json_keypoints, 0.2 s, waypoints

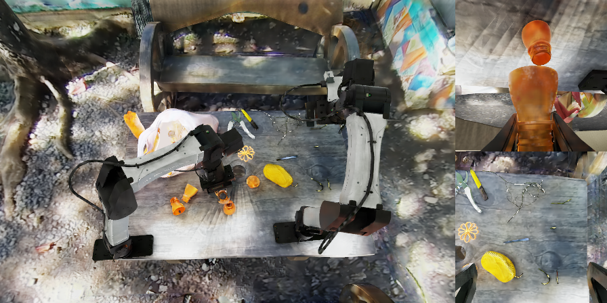R 274 -361 309, 48 -2 -88, -2 -100 2, 98. L 109 -41 147, -40 -17 -90, 20 -98 9, 30. Camera -156 -42 937, 47 -3 -88, -9 -100 -1
{"right": {"points": [216.1, -358.3, 413.7, 274.9, -301.9, 307.6, 273.1, -420.1, 309.7]}, "left": {"points": [157.5, -21.2, 254.7, 114.0, -65.5, 149.0, 104.0, -17.1, 144.5]}}

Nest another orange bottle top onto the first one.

{"right": {"points": [216.0, -358.3, 413.8, 275.0, -301.9, 307.8, 273.1, -420.1, 309.8]}, "left": {"points": [182.6, -33.5, 238.7, 114.1, -79.2, 149.6, 102.3, -44.9, 148.4]}}
